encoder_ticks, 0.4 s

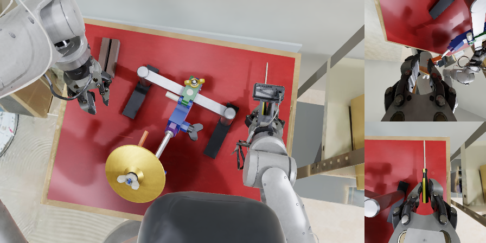R joints -85 -77 65 -113 -88 29 62, 436 -146 66, 70 0 -72, 0 -100 0, 16. L joints -41 -59 65 -82 -80 32 -68, 373 236 209, -39 -26 -88, 46 -89 6, 17. Camera 179 26 1255, 16 2 -99, 13 -99 0
1085,1177,2784,761,1048,2377,2751,16,1585,1371,2793,1111,1136,2410,1276,17

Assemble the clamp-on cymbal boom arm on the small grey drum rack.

1042,1290,2812,611,1168,2222,2792,0,1585,1371,2793,1111,1136,2410,1276,16
